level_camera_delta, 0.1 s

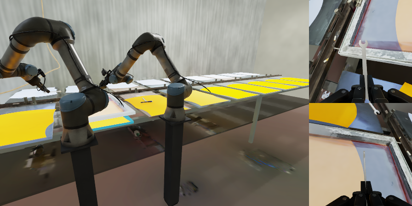R -508 307 1409, -76 64 -13, -39 -28 88, 4. L -868 295 1271, 22 74 63, 68 34 -64, 7. Camera 438, 0 29 96, 100 0 0

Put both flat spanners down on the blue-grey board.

R455499448502500501496 L453508453494483478493
